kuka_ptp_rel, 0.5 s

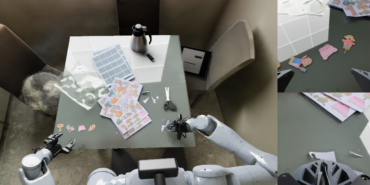R joints -81 -15 50 -119 34 15 37, 297 -130 27, 14 69 -71, 98 -20 0, 3. L joints 137 -55 -149 -108 -15 27 -69, 259 466 89, 64 -31 -70, -45 -89 -1, 78. Camera 48 52 1146, 41 -1 -91, -5 -100 -1

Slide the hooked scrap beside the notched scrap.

R: PTP_REL {A1 0.57, A2 -3.82, A3 -1.54, A4 0.85, A5 -2.73, A6 1.68, A7 -0.66}
L: GRIP(78.8)
